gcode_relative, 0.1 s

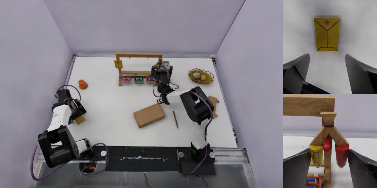R 515 -111 171, 100 -1 7, -1 -100 2, 67. L 204 398 55, 25 22 -94, 66 -75 0, 72. Camera -149 10 974, 50 0 -87, 1 -100 1

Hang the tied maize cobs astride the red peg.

T1 G91 G1 X-0.1 Y0.0 Z-1.6 A0.0 B0.0 C0.0 S54.4
T2 G91 G1 X0.0 Y0.0 Z0.0 A0.0 B0.0 C0.0 S73.4
